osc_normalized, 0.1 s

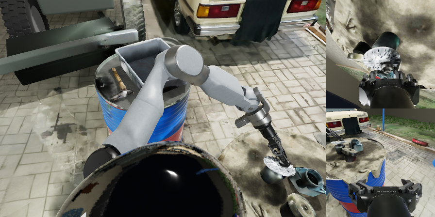R 297 -474 168, 77 30 -57, 36 -93 -1, 102. L 608 12 102, 15 -78 -61, 78 48 -42, 55. Camera -20 -39 866, 37 54 -75, 83 -56 0

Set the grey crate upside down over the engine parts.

[0.000, 0.000, 0.000, 0.000, 0.000, 0.000, -1.00, 0.002, 0.007, 0.008, 0.000, 0.000, 0.000, -0.09]
